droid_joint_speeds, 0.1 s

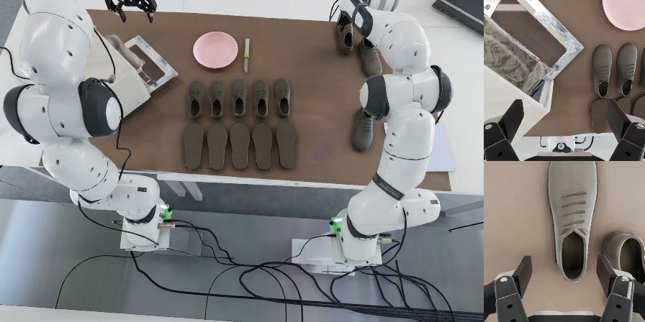R joints 8 40 -10 -69 8 118 -2, 785 -379 107, 14 1 -99, 2 -100 -1, 70. L joints -4 2 1 -90 -2 89 1, 555 409 332, -8 -3 -100, 0 -100 3, 88. Camera -180 20 1085, 33 2 -94, 6 -100 0

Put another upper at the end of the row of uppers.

[-0.04, 0.14, 0.00, 0.24, 0.01, -0.10, -0.01, 0.20, 0.00, 0.00, 0.00, 0.00, 0.00, 0.00, 0.00, 0.00]
